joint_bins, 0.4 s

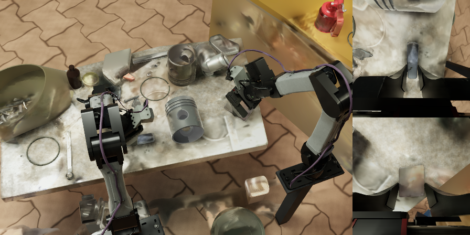R joints 14 92 40 -4 -10 -15, 319 -209 18, 49 31 -82, 53 -85 0, 78. L joints -7 111 68 -48 39 89, 317 194 23, -10 -62 -78, -99 11 4, 31. Camera -417 322 1273, 51 -20 -84, -35 -94 1

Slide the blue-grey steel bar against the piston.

147 132 138 111 107 97 175 117 137 133 133 127 125 43
